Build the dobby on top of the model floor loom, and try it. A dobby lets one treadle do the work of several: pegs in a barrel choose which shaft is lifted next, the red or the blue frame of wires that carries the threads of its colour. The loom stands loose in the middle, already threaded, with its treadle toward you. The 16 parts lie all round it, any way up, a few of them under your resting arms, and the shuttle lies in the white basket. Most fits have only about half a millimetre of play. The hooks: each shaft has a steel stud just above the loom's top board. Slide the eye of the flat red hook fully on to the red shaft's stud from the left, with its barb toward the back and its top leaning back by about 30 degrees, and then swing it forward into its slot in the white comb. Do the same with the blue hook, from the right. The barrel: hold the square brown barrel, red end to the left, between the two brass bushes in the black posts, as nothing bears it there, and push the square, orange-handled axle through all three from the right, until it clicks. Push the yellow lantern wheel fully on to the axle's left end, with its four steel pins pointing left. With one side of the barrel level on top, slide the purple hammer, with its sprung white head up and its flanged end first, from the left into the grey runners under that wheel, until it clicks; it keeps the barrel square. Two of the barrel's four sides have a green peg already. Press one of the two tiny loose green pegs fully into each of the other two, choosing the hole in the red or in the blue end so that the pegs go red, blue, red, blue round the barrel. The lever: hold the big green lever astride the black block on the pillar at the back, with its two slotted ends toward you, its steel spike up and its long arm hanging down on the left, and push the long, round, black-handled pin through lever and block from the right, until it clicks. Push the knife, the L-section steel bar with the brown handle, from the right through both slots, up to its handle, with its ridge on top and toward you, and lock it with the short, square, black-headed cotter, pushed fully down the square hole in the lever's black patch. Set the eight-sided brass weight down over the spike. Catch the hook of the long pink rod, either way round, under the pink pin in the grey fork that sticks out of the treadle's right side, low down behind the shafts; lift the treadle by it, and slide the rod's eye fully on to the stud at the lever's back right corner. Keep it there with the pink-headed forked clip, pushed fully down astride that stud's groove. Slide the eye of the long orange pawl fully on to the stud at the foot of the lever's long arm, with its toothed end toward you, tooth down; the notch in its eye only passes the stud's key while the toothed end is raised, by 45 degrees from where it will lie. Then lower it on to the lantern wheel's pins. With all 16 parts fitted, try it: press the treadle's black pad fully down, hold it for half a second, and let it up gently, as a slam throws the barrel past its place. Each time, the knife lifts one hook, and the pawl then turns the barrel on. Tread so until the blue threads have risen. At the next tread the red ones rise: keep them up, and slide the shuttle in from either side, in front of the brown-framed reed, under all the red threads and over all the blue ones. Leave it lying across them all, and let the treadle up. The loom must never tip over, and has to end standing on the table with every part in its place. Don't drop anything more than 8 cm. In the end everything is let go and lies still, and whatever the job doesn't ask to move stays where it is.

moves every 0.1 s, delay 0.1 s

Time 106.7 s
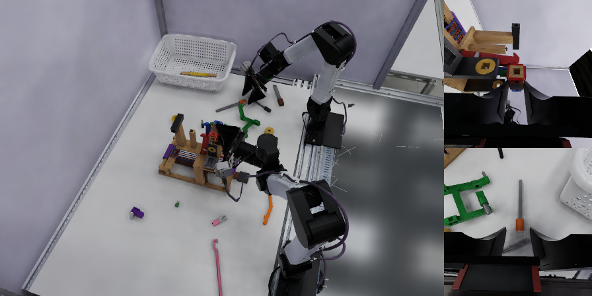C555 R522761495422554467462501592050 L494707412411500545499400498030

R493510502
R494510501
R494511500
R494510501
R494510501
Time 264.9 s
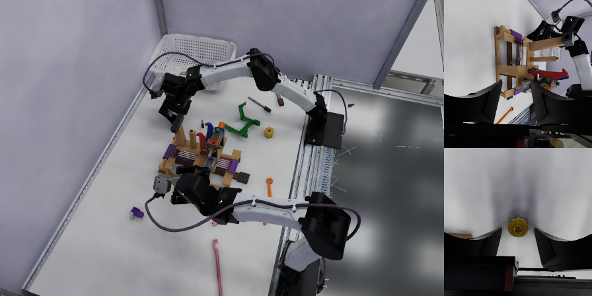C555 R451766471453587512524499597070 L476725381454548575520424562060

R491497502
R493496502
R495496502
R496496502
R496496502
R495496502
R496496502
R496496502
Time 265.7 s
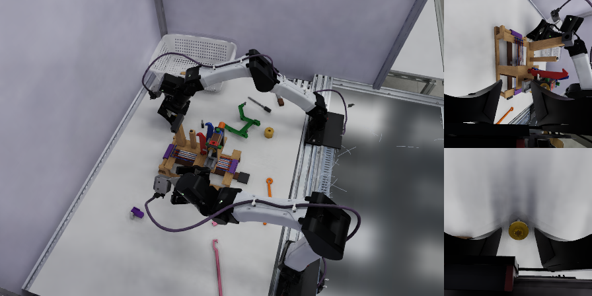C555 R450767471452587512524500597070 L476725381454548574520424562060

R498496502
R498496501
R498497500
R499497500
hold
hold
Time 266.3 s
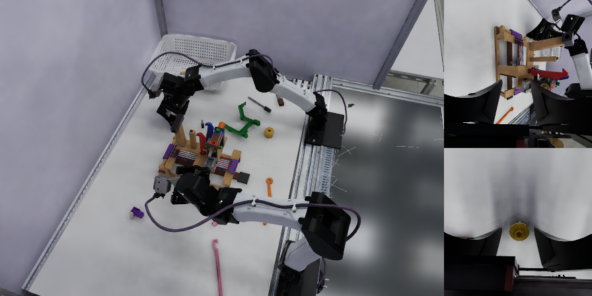C555 R449766471451586512524500597070 L476725381454548574520424562060

R500499500501500500460
R500499500501500500460
R500499500500500500460
R500499501500500500461
R500499501500500500461
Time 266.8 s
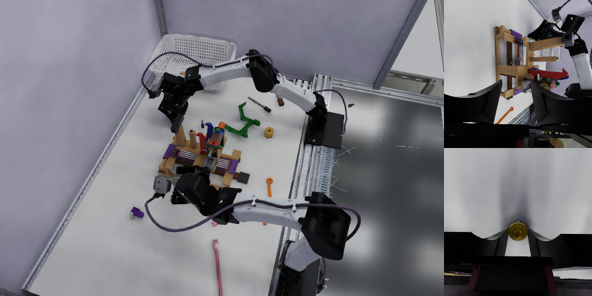C555 R449766471451586512524500597040 L476725381454548574520424562060

R500499499500500500461
R501496499 L502495500500503507506
R502493499 L505491500500505515506
R503487498 L506484499500507522505
R504482498 L505474499501508527500
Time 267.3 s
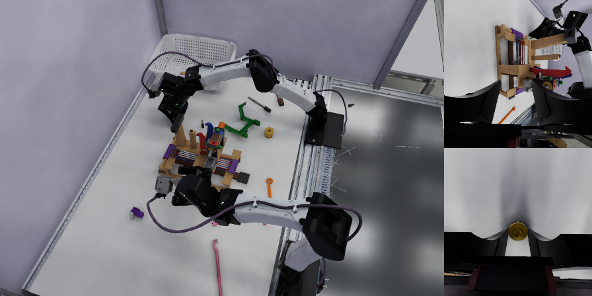C555 R449766471451586512524501597040 L477726380454548575524426562065

R506473499 L502465500501508531500
R508465500499500500490 L502464499501508531500
R512454496496498501490 L503464498500508531500
R516444492493497502490 L504465497499508530500
R518435486489494504490 L505466497499507528500
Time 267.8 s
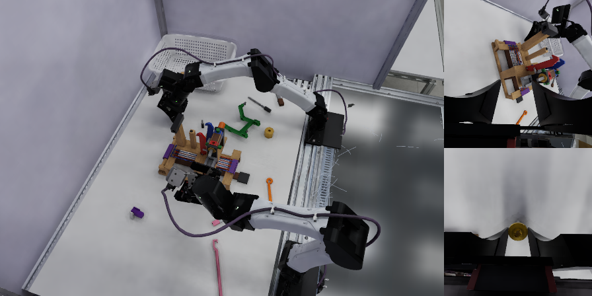C555 R449761471451586511523501597040 L479717378446533578551439560066

R518430482487493507490 L505468497499507526500
R519435482487493507490 L505472498499506523500
R522443479486492506490 L505474498498506522500
R526454476486490504490 L505475498498505521500
R526463474486489502490 L506476498498505520500
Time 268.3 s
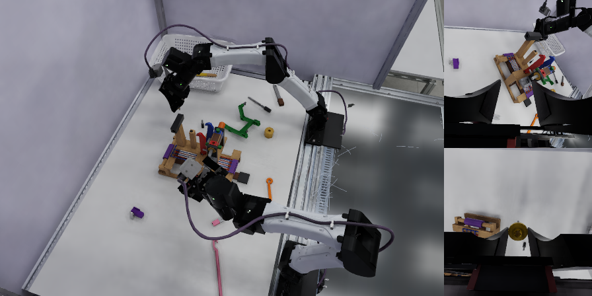C555 R452738465441581495515517597040 L481707376444520580569457559066

R527465471485489503490 L506475497498505520500
R526462470485488505490 L507475497498505521500
R526461469486488505490 L507476497498505520500
R521455468486488508490 L507476498497505520500
R520454467486487510490 L507475498497505521500
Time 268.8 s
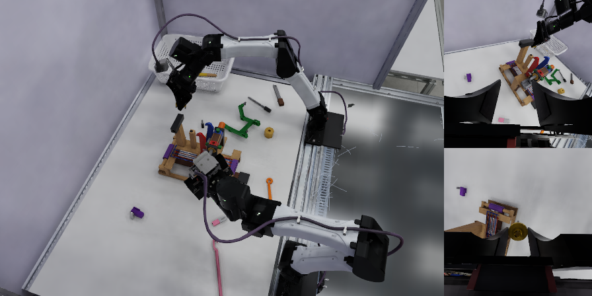C555 R459726456440576476503532595040 L483700374443510582578475557066

R521459468487487509490 L507477498497504520500
R521459467487487510490 L508475498497504520500
R520457465487486510490 L508475498497504520500
R520459463488486510490 L508477499497504519500
R520458460488485511490 L508477499497504520500
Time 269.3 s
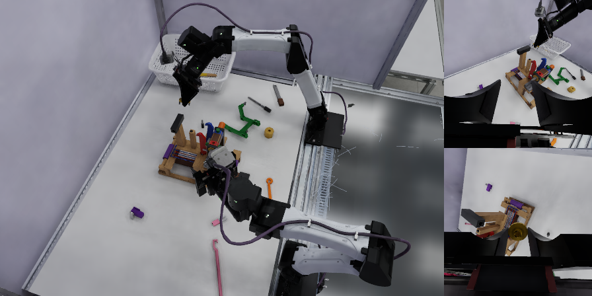C555 R464713448437565459488544589040 L486692373445501584583496555066

R522458457488484511490 L508476499497504520500
R522460458489484511490 L508476499497503520500
R522458458489484511490 L509477499497503520500
R523459458489484511490 L509477500496503520500
R524460459489484510490 L510477501496503520500
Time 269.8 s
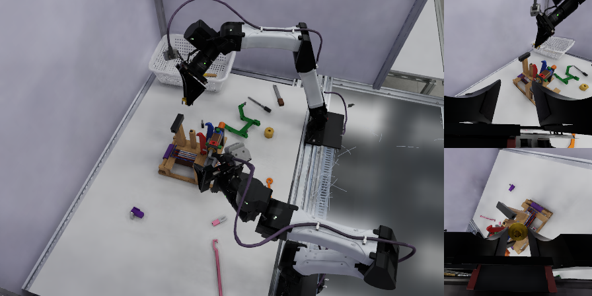C555 R469700436437553443469551580040 L489685371448493585583517553066

R524461458490484510490 L510477501496503520500
R525460458490484511490 L510476502497503520500
R525460458491484511490 L511475502497503520500
R526459458491484512490 L511474503497503520500
R526458458492484512490 L511474504497503520500
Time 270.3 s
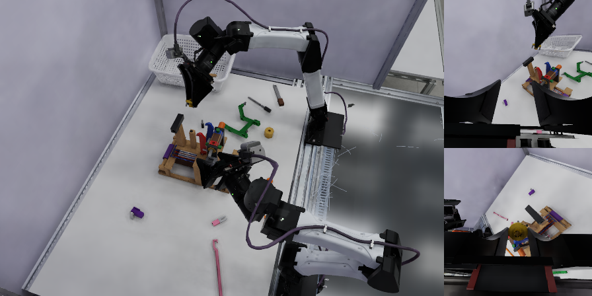C555 R474689423442540429451553569040 L491679370450487586578537551066

R526458459492484512490 L512473505497503520500
R526457458492484512490 L513472506497503520500
R526453459492484513490 L513470506497503521500
R526451459492485514490 L513467506498503521500
R526451459492485515490 L512465509498503522500
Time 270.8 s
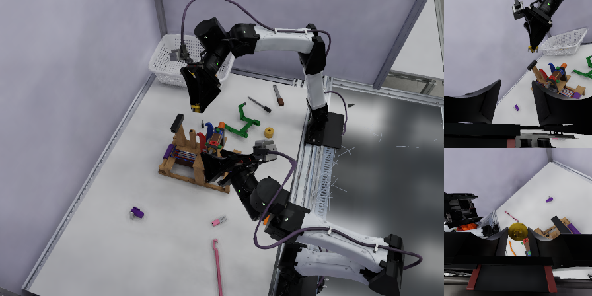C555 R480679408452529417435551556040 L494674370455482587569555547066

R526455460492486514490 L512464511498503522500
R525459463493487513490 L512465512498502521500
R520467472494490510490 L507471509499501516500
R518471476495491509490 L501477512500499512500
R515476480495492507490 L497482513501499508500
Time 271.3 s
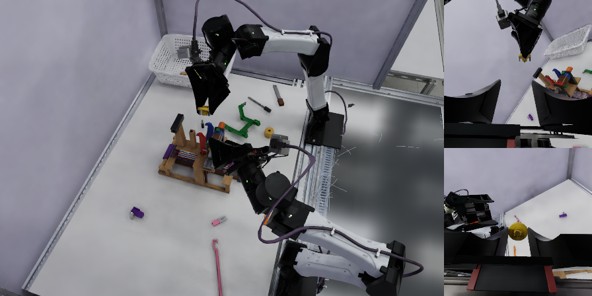C555 R487666395460517410421544543040 L498666373463477590557571542066

R514480480496493506490 L496483516501499506500
R513483481496493505490 L495482513501498505500
R511488483497494504490 L495483511502498504500
R509490485497495503490 L496484509502498503500
R507492486498495502490 L498484507502499503500
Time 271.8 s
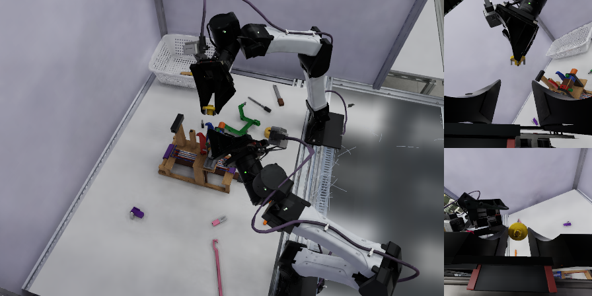C555 R491660390465511407416540537040 L497665378464477590553575540066

R506493486498495502490 L498483507502499503500
R506493487498495502490 L498484508502499503500
R507497487498496501490 L498485509502500503500
R505498490498496501490 L499487507502500502500
R504499491498497501490 L499487504503500502500
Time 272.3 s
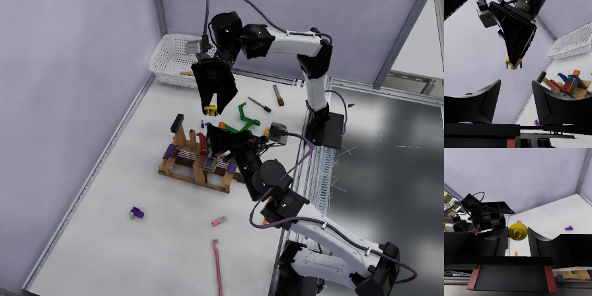C555 R492657387467509406414538534040 L497664380464477590551576540066

R503501493 L500486503503500502500
R503502494 L501486503503500502500
R503503494 L500487503503500501500
R504504494500498498490 L500489503
R503505495500498498490 L500492501
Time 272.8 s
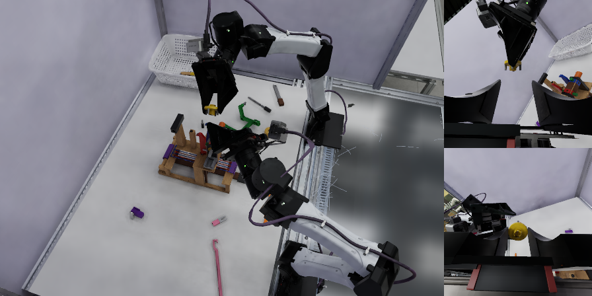C555 R492656386467507406413536533040 L497662381464475590550576541066

R502505496 L500497501
R500505499
R500502500
hold
hold
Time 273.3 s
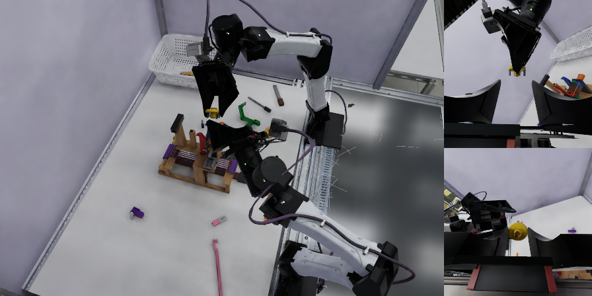C555 R493657385469508405413538531040 L497660381464473589549576542066

hold
L499499504
L497497509499501500500
L496496512
L495498512
L496499508
L496499506
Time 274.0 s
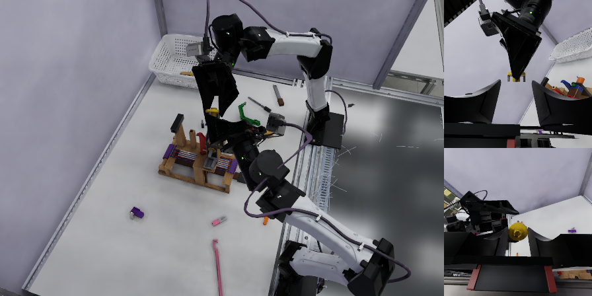C555 R493657385469508405413538531040 L496659385465474590551576541066

L496497505
L497497504
L498497504
L498497504
L498496504
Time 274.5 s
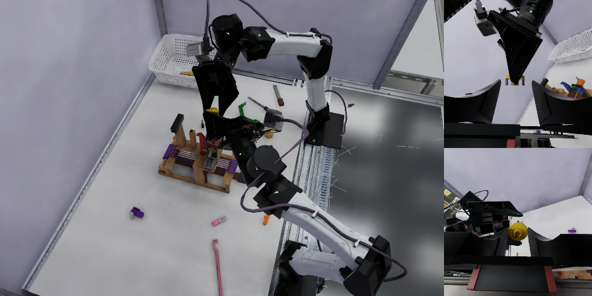C555 R493657385469508405413538531040 L495659388465475590552575541066

L498496504
L498497502
L499497500
L499498499
L500498499
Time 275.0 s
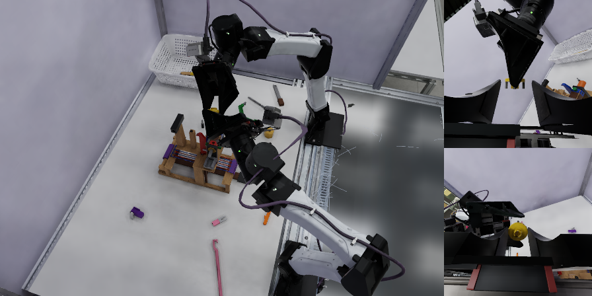C555 R493657385469508405413538531040 L494659389465475590552575541066

L500498499
hold
hold
L500499500500500501460
L500500500500500500460
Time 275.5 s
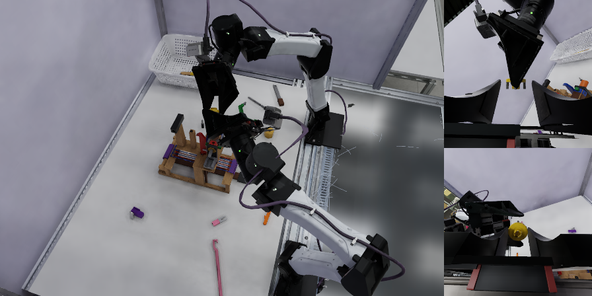C555 R493657385469508405413538531040 L494658389465474590550576541060

L500500500500500500460
L500501500500500499462
L500501500500500499462
L500501500500500499462
hold
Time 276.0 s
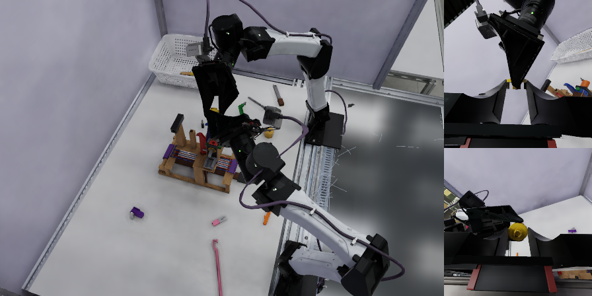C555 R493657385469508405413538531040 L494658389464474590549577542039

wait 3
R500500500500500500525
R500500500500500500525
R500500500500500500524
hold
R501499505
R502499510
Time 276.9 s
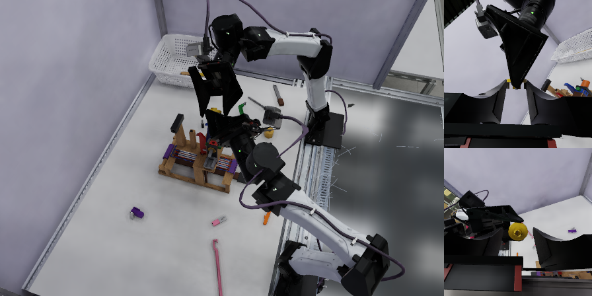C555 R493657385469508405413538531063 L494658389464474590549577542039

R503499513
R504499512
R505499513
R507499513
R508500513
R508501513
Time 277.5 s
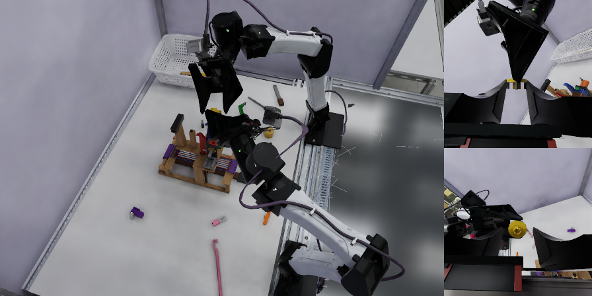C555 R493657388469507405413538531063 L494658389464474590550576542039

R507501511
R506502508
R505502506
R504503505
R504503505
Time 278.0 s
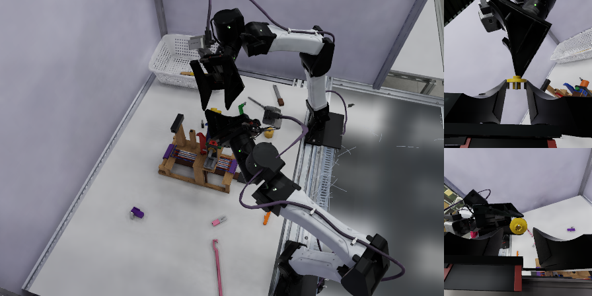C555 R494656390470507405413538531063 L494658389464474590550576542039

R504503505
R503502505
R503500503
hold
hold
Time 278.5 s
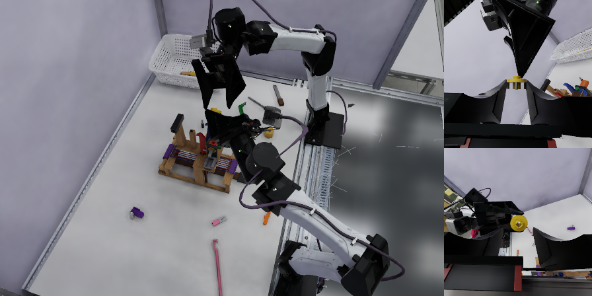C555 R495656391470507405413538531063 L494658389464474590550576542039

R499503499
R499503499
R499502499
hold
hold
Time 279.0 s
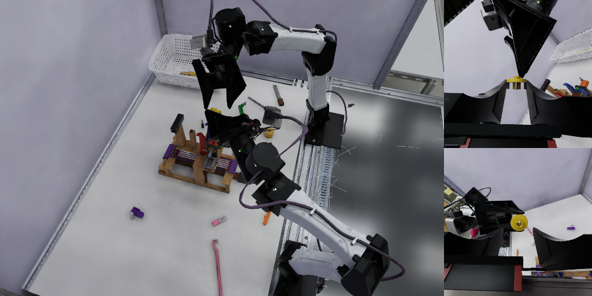C555 R495657391470507405413538531063 L494658389464474590550576542039

hold
L499504487
L497509474499500500490
L493521467495500500490
L489534467490500499490
L491539481488503497490
L489549491485504495490
L487555494483505494490
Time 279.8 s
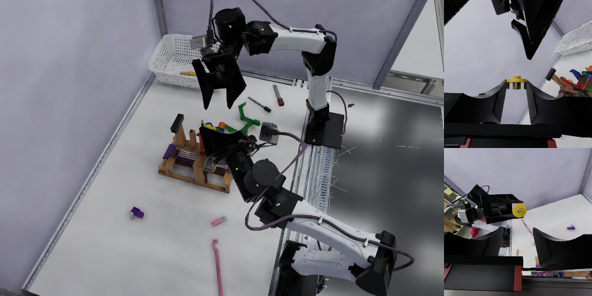C555 R495657391470507405413538531063 L490662377461478589547578540039

L484557494482504494490
L482562495480504493490
L482565497479505492490
L484563497480506493490
L487562497481507493490
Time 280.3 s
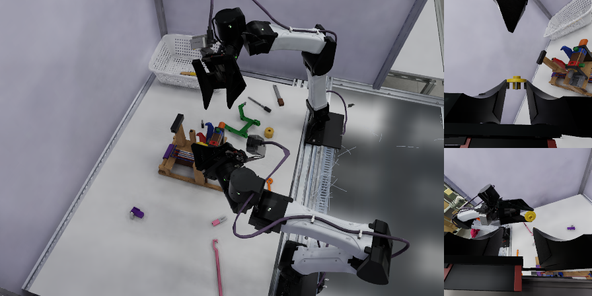C555 R495657391470507405413538531063 L484677374462498592553581524039

L490559497482508494490
L494553497484509494490
L496552498485511494490
L499550499486512494490
L501544501488513494490
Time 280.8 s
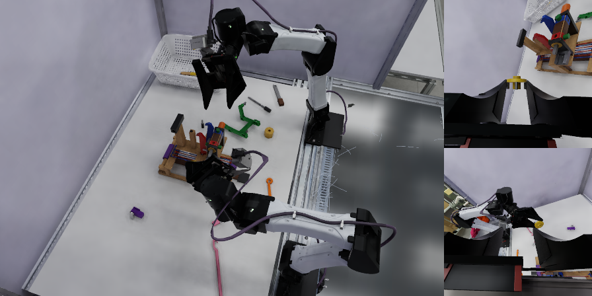C555 R495657391470507405413538531063 L479698373468520593562579504039

L507545506489514493490
L512544511491516493490
L514539513493515493490
L518532522495514494490
L521522528497512495490
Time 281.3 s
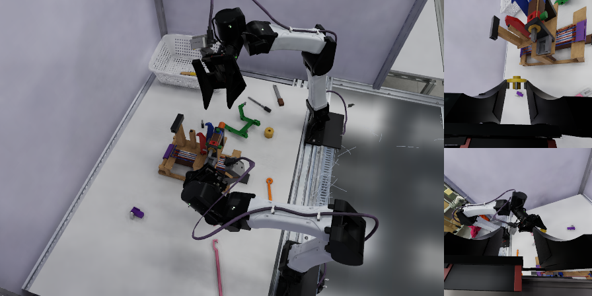C555 R495657391470507405413538531063 L479714375481536591568572486039

L520514529499510497490
L515510524500506498490
L509509519501502498490
L507509516501501497490
L506511513501500496490
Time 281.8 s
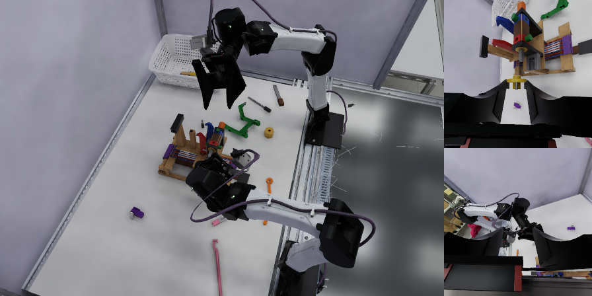C555 R495657391470507405413538531063 L485716385491537592567571478039

L504511508500500496490
L504512507500500496490
L505513507499500496490
L506513509499501496490
L506514509499501496490
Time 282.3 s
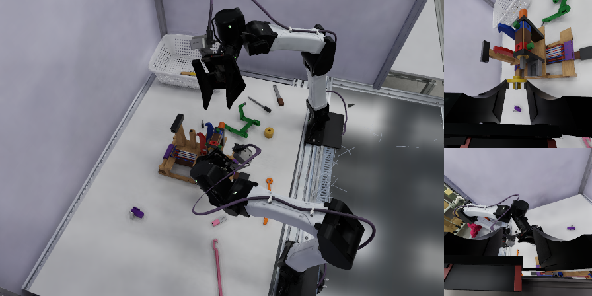C555 R495657391470507405413538531063 L486715389490537593567571479039

L505514508500501496490
L503513505500500497490
L503513503500500497490
L503513501499501497490
L503513500499501497490
